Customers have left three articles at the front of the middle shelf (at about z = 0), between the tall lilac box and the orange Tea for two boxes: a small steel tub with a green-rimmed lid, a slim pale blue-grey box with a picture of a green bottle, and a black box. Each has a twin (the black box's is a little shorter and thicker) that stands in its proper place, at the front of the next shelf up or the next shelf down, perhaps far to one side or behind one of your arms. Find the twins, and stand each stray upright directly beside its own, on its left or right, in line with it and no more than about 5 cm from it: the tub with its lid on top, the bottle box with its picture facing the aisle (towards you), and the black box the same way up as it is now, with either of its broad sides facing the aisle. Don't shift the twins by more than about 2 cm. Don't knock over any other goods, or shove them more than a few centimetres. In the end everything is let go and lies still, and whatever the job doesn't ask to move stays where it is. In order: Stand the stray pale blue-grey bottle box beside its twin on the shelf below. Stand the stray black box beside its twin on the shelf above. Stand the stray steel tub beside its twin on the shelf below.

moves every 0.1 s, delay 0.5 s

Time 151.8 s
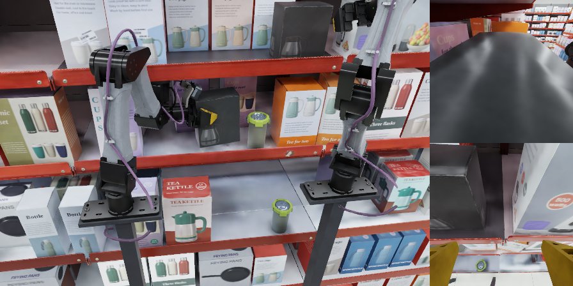C533 R602551476489552585599495515093 L503621485595507530530499405071

L500462494518501494490
L500463494518501495490
L500463494518501495490
L500463494518501495490
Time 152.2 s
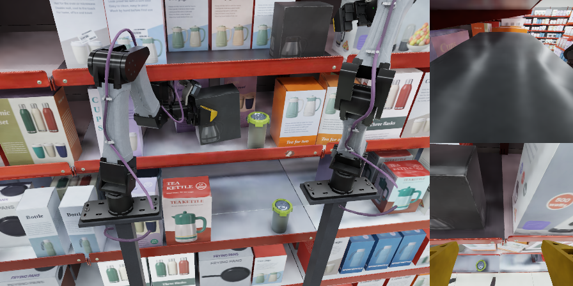C533 R602551476489552585599495515093 L503620485595506530531498405071

L499466487516499496490
L498469481515497497490
L500468468514497497490
L503467461514499496490
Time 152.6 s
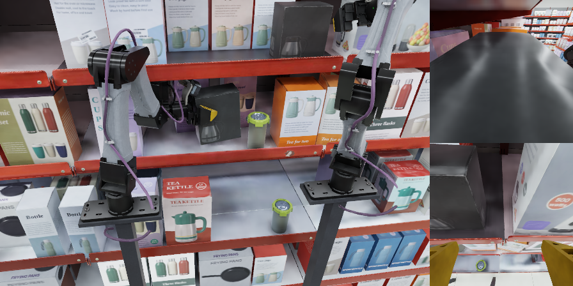C533 R602551476489552585599495515093 L503620485595506530531498405071

L505467456513500496490
L505470456512500495490
L506472458511498496490
L508474460509497496490
L513474462507496497490
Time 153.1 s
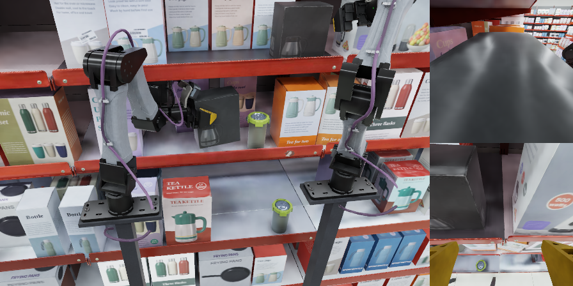C533 R602551476489552585599495515093 L503620477594508533533497406071

L518474465505496498490
L514475477505496497490
L515458480506497496490
L517442481507498494490
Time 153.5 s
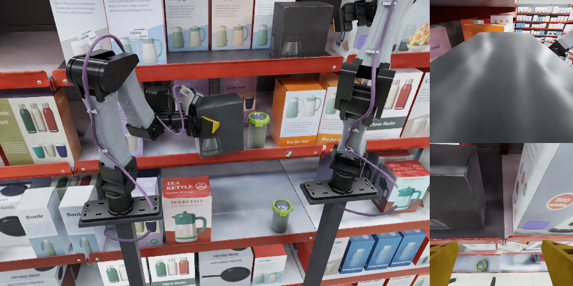C533 R602551476489552585599495515093 L505620462594511531532497405071

L516418483510499491490
L514418492512500488490
L509408499513498486490
L504427502512497487490
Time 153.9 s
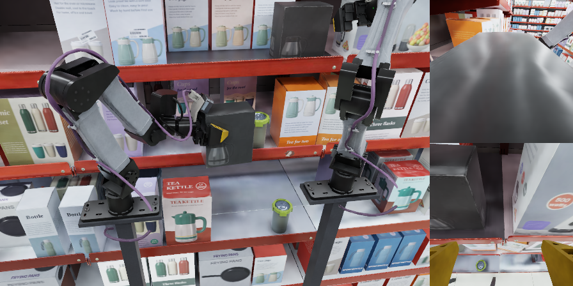C533 R602551476489552585599495515093 L511620450594517528530494405071

L503418500512497486490
L502425499513499485490
L502428500513499484490
L502411499515499482490
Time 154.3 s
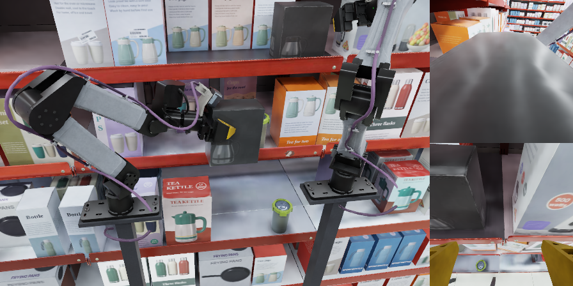C533 R602551476489552585599495515093 L516609444594520527528495404071

L502417499515499482490
L502419499516500481490
L500427498517500481490
L500415497516499482490
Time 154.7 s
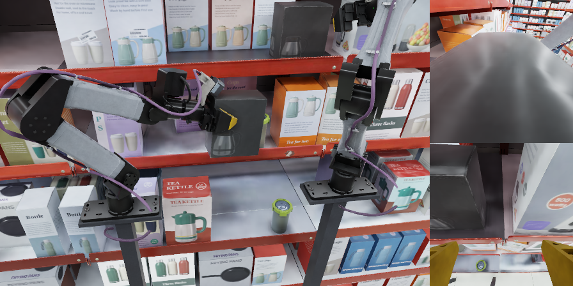C533 R602551476489552585599495515093 L516604444593523528530494405071

L500416498515499482490
L500415498517499480490
L499424498517500480490
L498414496516499481490
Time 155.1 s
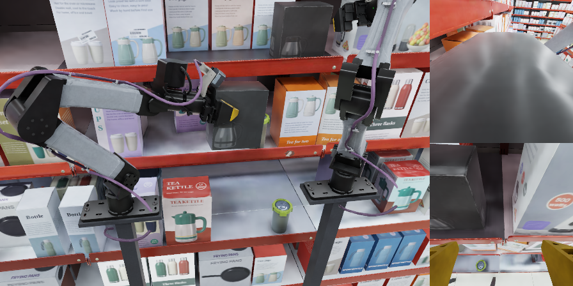C533 R602551476489552585599495515093 L517599444593523529531494405071

L499416496515499481490
L499416496516499480490
L499424497517500480490
L498416497515499481490
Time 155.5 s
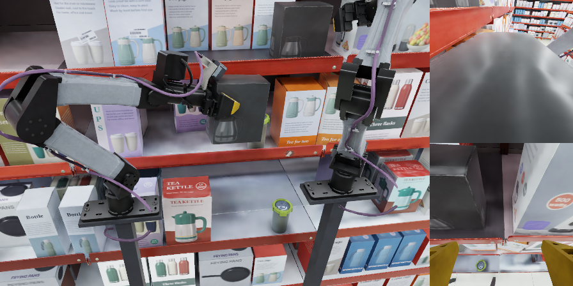C533 R602551476489552585599495515093 L517594444593523530532495405071

L498417496515499481490
L499417497516499480490
L499427497516500480490
L499419497514499482490
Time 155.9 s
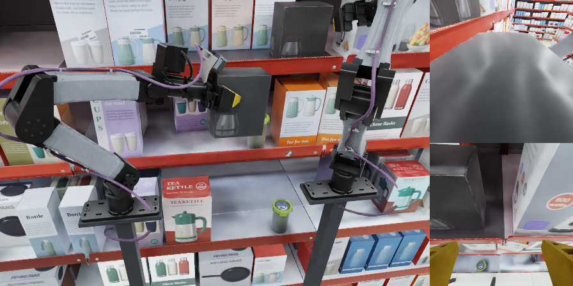C533 R602551476489552585599495515093 L517589444593522531532495406071

L499420497514499482490
L499421497514499481490
L501414498514499482490
L501424498513499484490
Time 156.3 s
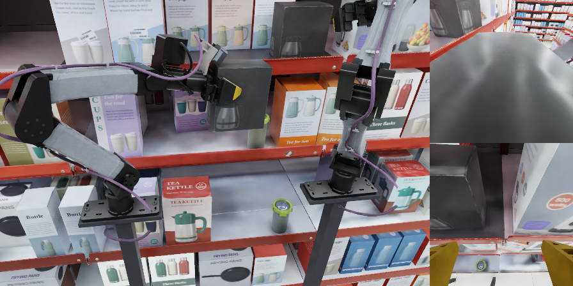C533 R602551476489552585599495515093 L518583444593521531533496406071

L500427498513499483490
L501419499513498483490
L500426499512498484490
L500427498513499483490
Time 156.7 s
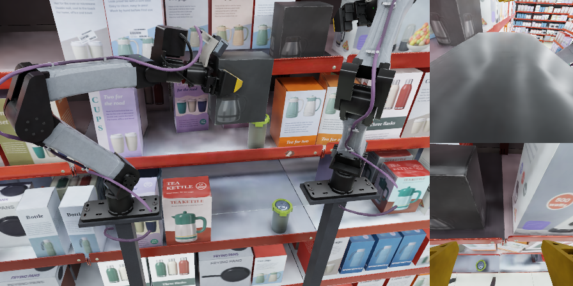C533 R602551476489552585599495515093 L518578444592521532534496406071

L498415496514499481490
L497422496513499482490
L497425496513499482490
L497414494513499481490
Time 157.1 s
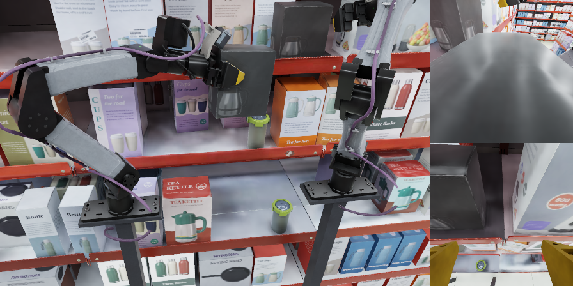C533 R602551476489552585599495515093 L520572445591524533535496406071

L497422494512499482490
L497426495513500482490
L497415495514501481490
L497422496513501482490
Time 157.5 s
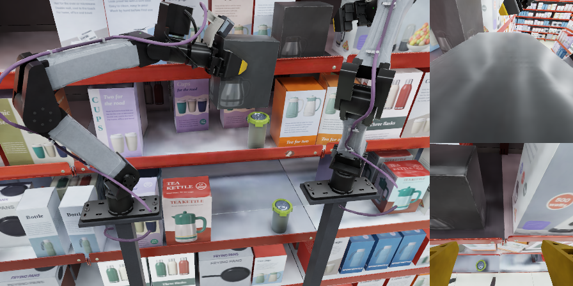C533 R602551476489552585599495515093 L520565445592522534535497406071

L496425496514501481490
L496414493515503480490
L496421493514503481490
L496423492514503481490
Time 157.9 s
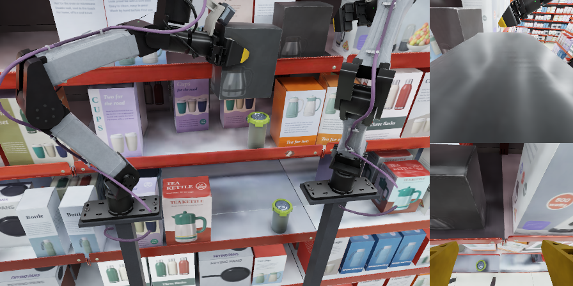C533 R602551476489552585599495515093 L521560445591523534535496406071

L494415501517503479490
L494424501516503481490
L494428501516502481490
L493420506518502480490
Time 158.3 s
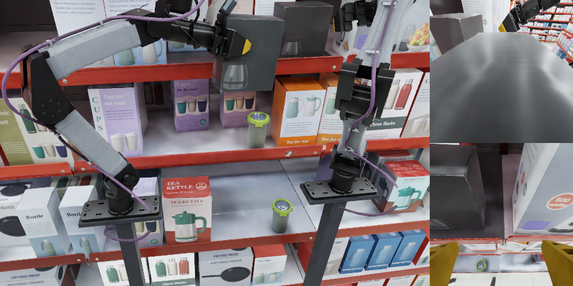C533 R602551476489552585599495515093 L523553446592523533535496406071

L494424502517503481490
L493425500518503481490
L491427506520502480490
L492424515522502480490
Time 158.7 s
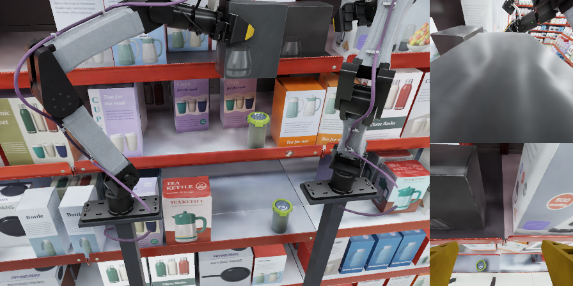C533 R602551476489552585599495515093 L523547448592520533535496406071

L492426514522501480490
L492426512523501480490
L492429513524501481490
L492427506524502480490
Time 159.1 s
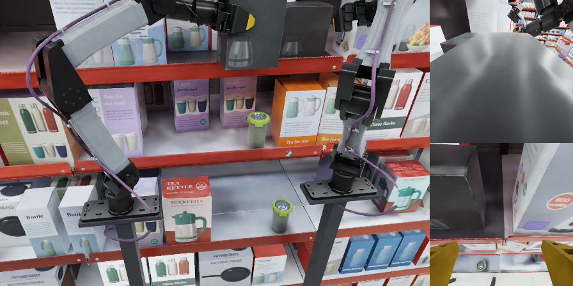C533 R602551476489552585599495515093 L524542452593518533534496406071

L491427501525502481490
L491430507525501482490
L491429506525502482490
L491432519525500482490
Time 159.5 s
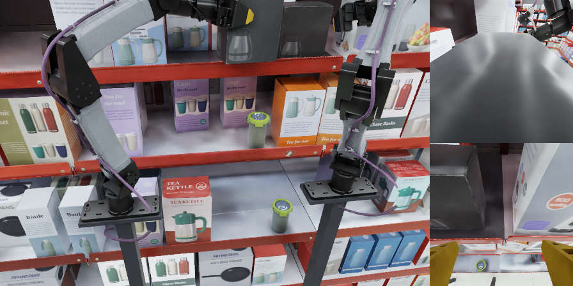C533 R602551476489552585599495515093 L524541461592518535536495407071

L491435527525499484490
L492435521524500484490
L492435523525500485490
L492435523526500485490
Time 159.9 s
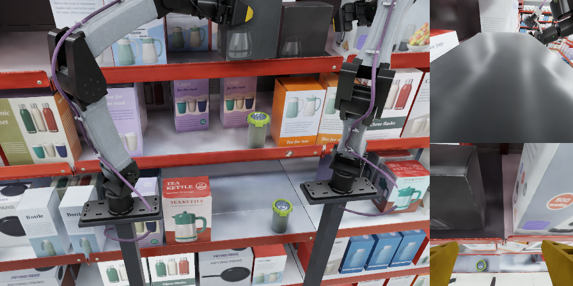C533 R602551476489552585599495515093 L524541467592516536537496407071

L493432514527502485490
L494445508526502486490
L495459502524503488490
L496459496523504488490
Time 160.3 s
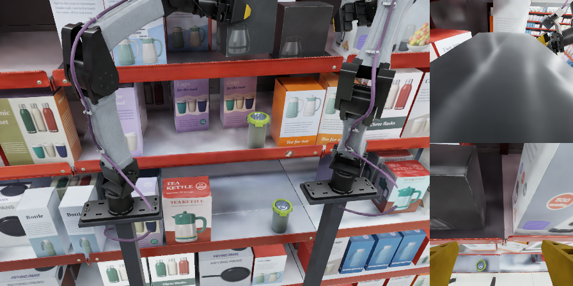C533 R602551476489552585599495515093 L523543479590517540541495409071

L495464493522503489490
L493463489522503488490
L492462487523503488490
L490459483523503488490
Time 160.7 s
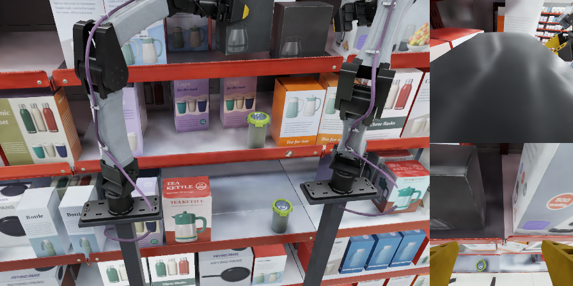C533 R602551476489552585599495515093 L523544487590515542543496410071

L490462484519502490490
L492467488515502493490
L493471490512502494490
L494475492510502495490
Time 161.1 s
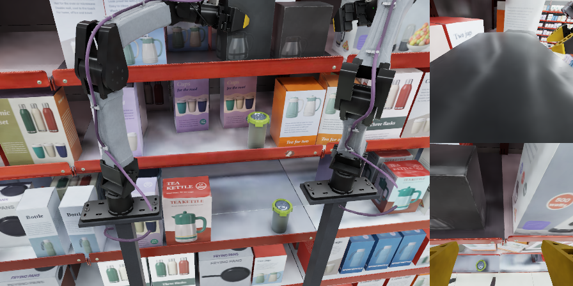C533 R602551476489552585599495515093 L524551489590516540541496409071

L494478493509501495490
L495480493508501496490
L495483494507501497490
L495486495506501497490
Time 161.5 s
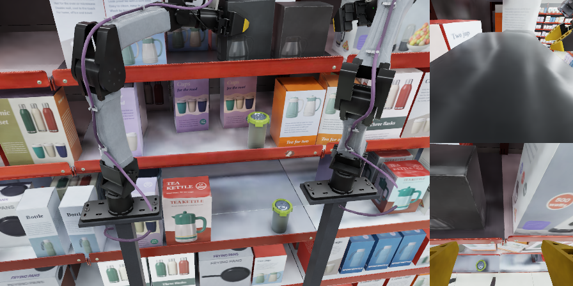C533 R602551476489552585599495515093 L524552488591514540541498409071

L496489495505501498490
L496491496504501498490
L496490496504501498490
L496490496504501498490
L496490496504501498490
L496490496504501498490
L496490496504501498490
L496490496504501498490
L496490496503501498490
L496491496503500498490
L496491496503500498490
L497491497503500498490
L497491497503500498490
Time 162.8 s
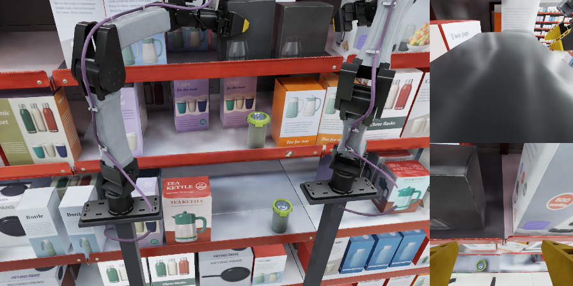C533 R602551476489552585599495515093 L524552488591514539540499408071

L496491497503500498490
L497491497503500498490
L496491497503500498490
L496491497503500498490
L496491497503500498490
L497491497503500498490
L497491497503500498490
L497491497503500498490
L497491497503500498490
L497491497503500498490
L497491497503499498490
L497491497503499498490
L497491497503499498490
L497491498503499498490
L497491498502499498490
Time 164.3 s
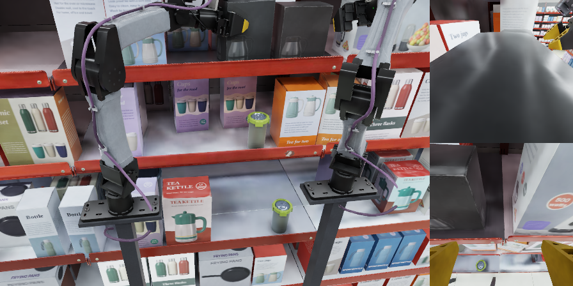C533 R602551476489552585599495515093 L524552488591514539539499408071

L499494499501500499523
L500498500500500500523
L500498500500500500520
hold
L496500506498493500500
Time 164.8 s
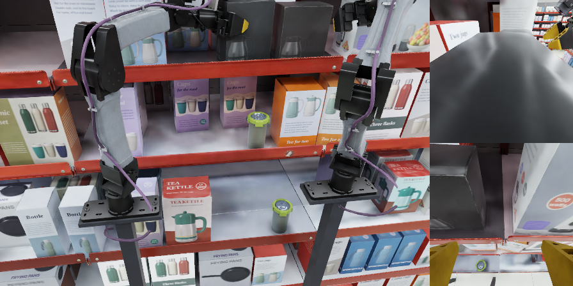C533 R602551476489552585599495515093 L523552487591514539539500408071

L492501510497487501500
L488501509497482501500
L486502506496480501500
L486507503496482501500
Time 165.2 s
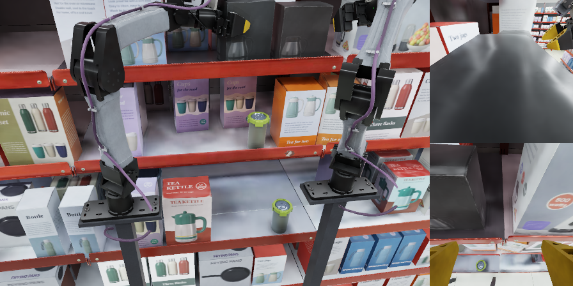C533 R602551476489552585599495515093 L523552487591513538539500408092

L487511502495483501500
L488515502495484502500
L489515503495484501500
L487516502496484501500
L486516500496485501500
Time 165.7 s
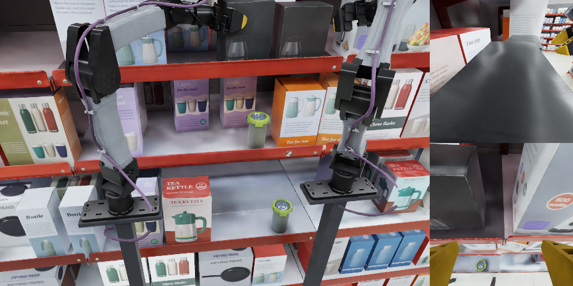C533 R602551476489552585599495515093 L519547487585511551551501414092

L485516498497485501500
L486515496498486500500
L490520496499488499500
L494522497500490499500
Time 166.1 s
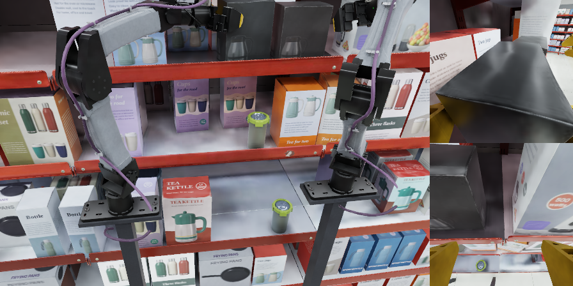C533 R602551476489552585599495515093 L515548485579512560561500421092

L498521500500491499500
L500518502499493499500
L501515502499494499500
L501513501499495499500
